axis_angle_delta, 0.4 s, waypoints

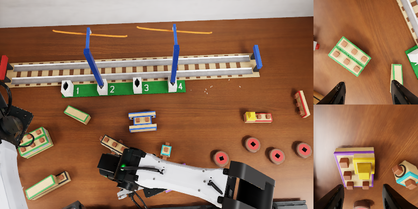R 121 14 89, 7 -27 -96, 95 31 -2, 41. L 256 401 216, 33 33 -88, 89 -41 18, 48. Camera 29 22 899, 37 -1 -93, -4 -100 0

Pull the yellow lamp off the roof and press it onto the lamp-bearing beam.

right position: 0.0 -0.4 -0.6; rotation: 0.58 -0.16 0.80 2.4; gripper: 4.1
left position: 0.0 0.0 0.0; gripper: 4.9
